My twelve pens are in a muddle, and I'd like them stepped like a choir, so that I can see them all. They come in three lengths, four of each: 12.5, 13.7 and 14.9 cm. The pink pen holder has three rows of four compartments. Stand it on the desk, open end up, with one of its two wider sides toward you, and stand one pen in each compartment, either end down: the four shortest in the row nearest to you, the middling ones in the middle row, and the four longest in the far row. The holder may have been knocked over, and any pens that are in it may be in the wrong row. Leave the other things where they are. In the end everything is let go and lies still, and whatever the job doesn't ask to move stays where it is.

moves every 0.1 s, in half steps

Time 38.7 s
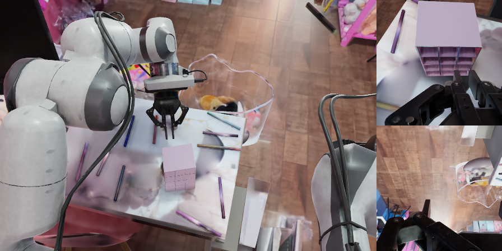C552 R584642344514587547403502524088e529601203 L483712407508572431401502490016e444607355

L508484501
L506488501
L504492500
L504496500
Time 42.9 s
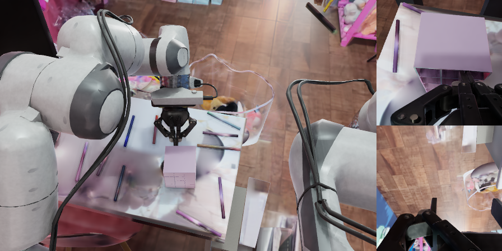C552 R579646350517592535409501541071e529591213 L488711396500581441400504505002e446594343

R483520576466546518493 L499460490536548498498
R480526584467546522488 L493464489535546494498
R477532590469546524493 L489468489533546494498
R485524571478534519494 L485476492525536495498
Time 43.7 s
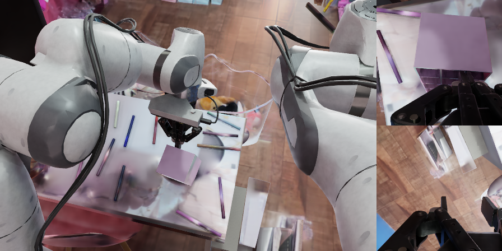C552 R571656370507599509429499571048e536575248 L489707393490594468409504540002e443582325

R471532575481534522493 L494478497525536493498
R476526570483532520495 L494478499523532493498
R475530576483532522493 L492480499523534491498
R472532579481534522493 L492480499524536489498
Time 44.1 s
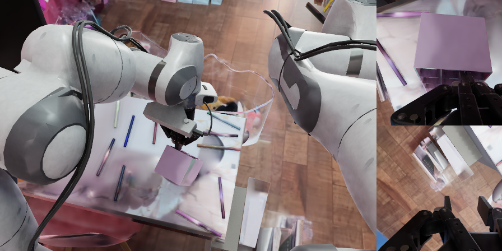C552 R567662379499600502441498581038e542573262 L489706392493598480416505553002e441579318

R473528571483532520494 L492482501521532490498
R471532575483532522494 L492480499521534490498
R471534577483534524494 L492480499524536489498
R474528569485532522494 L496480502521532490498
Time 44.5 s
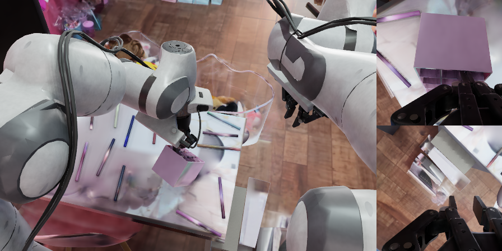C552 R563668389489599496455499589028e548574276 L488706391497600491425504566002e438576311

R473534573487532525500 L496482502520532488498
R471540575487532525500 L498484502518534486498
R472538569489530525500 L500484502516532484498
R469544571491532525500 L500486502516530482498
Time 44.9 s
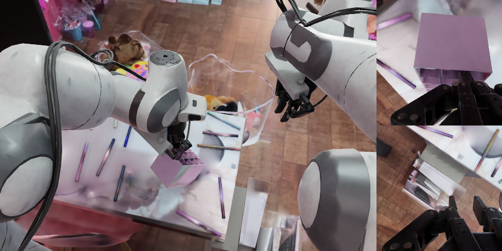C552 R558675398478597494469499595028e554578288 L487706390504600499436503577002e435575306

R469548575493532525500 L497486506516530482498
R471546575495532524500 L497488506514530482498
R470550579497532524500 L497488506514532482498
R468552581497534526500 L501488506515532480498
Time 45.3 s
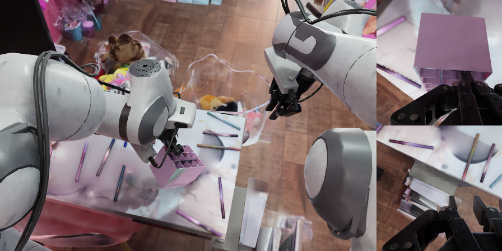C552 R554683407466594496483498599028e558582297 L485707390514599505447503585002e433574302

R470550579497532524500 L505488507515532480498
R470552579497532524500 L507490507513532479498
R468554583499534526500 L509490509513534477498
R468550579499532524500 L511490511511532479498
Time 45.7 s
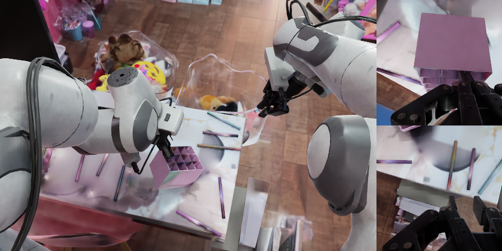C552 R550692417454589502499498600028e562588306 L484708389525596508460503592002e431574300

R468554579499534524500 L510492513511534477498
R470556579499534526500 L512494514511534475498
R473552573499532524500 L516494516509532477498
R476560566501534524500 L516498518509534475498
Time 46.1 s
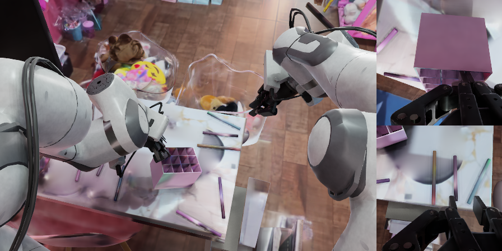C552 R546702426445583510515498599028e565594313 L481709389537593508474502596002e430574301

R478566562503536527500 L520500519507538473498
R482558550503532523500 L524500517505534476498
R487564543505532523500 L526504521501536474498
R489568539509534525500 L531504528502538470498
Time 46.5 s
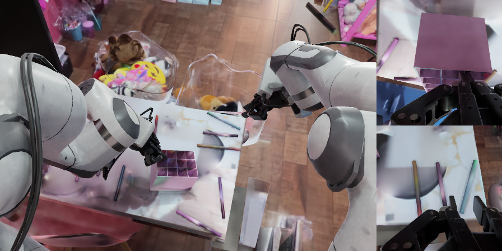C552 R543712433439576521532500595028e568600319 L480712388547588505489501599002e429574303

R494558530510528521500 L532500532499534472498
R497564524510528521500 L529504540499534472498
R497562522510526519500 L527504542499534472498
R495558522510526517500 L525504543499532472498
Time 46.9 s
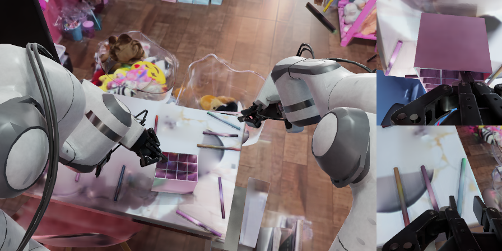C552 R541723437435568533545500589028e572606322 L480714388557582497504501600002e431575309

R496540516507518513500 L523502543499524478498
R496532514507512511500 L523500541498522480498
R498524514505510509500 L526498537498520482498
R500520516505510507500 L526496535498520482498
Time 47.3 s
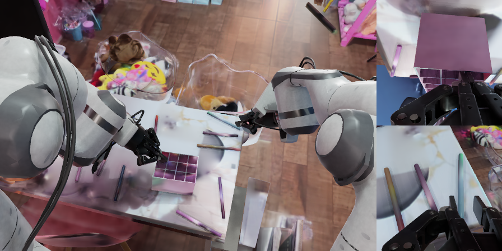C552 R540729438434565538551501586028e575611324 L480716389562578491513501599002e433577315

R502520516505510505500 L524494535498518482498
R502518518505508505500 L522494535498516484498
R502514518505506505500 L520494533498514484498
R502514518505506505500 L521494531498514484498
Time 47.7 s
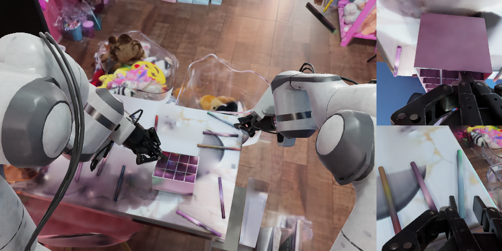C552 R540733438434564541554501584028e576613326 L480717390564576488518501598002e434578319

R504512519505504505500 L521494531498514484498
R504512517506504503500 L519494530498512486498
R504508515504504502500 L519492530497510488498
R504502515 L519490528497508490498
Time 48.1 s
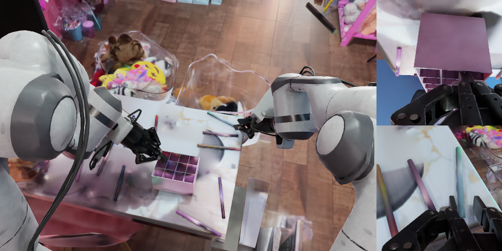C552 R540735439434563542555501584028e577615326 L480717391566574486521500598002e434579322

R505498513 L519490526499508490498
R505494513 L519490526499506490498
R505494513 L519490524499506492498
R505494511 L517490524499506492498
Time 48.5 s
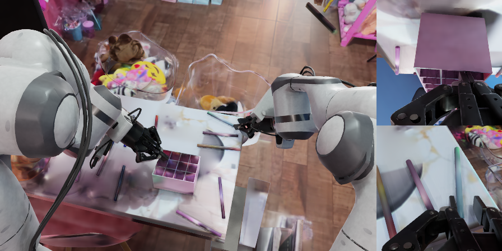C552 R540735440434562542555501583028e577616327 L481717392567572484523500597002e435580323

R503496508 L516492520499504494498
R501498506 L511494511
R502500502 L505496505
L502496498
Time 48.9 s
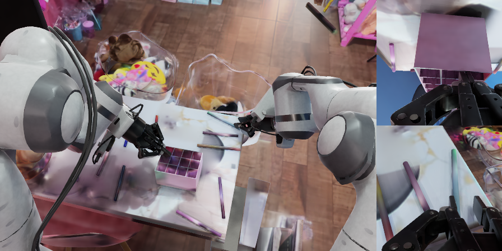C552 R540735441434562543556501583028e577616327 L483717394569571483524500597002e435581326

L500496496
L498496496
L498496496
L498496496
L498496496
L498496496
L498496496
L498496496
L498496496
L498500496
L498504496500500504498
L498510496
